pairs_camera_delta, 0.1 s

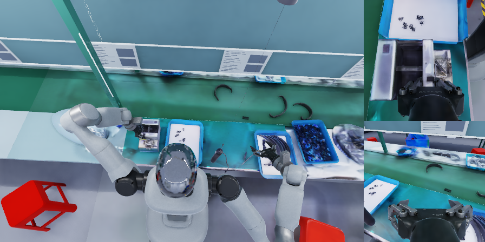R 463 137 1193, -26 -43 86, 95 -26 16, 102. L -260 111 1384, 30 47 83, -3 88 -48, 26. Camera 1402, 1 -46 -89

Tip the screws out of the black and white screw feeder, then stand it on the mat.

L: position x=-2 y=+11 z=+3 rotation rx=+1.0 ry=+1.3 rz=-0.1 grip=-26
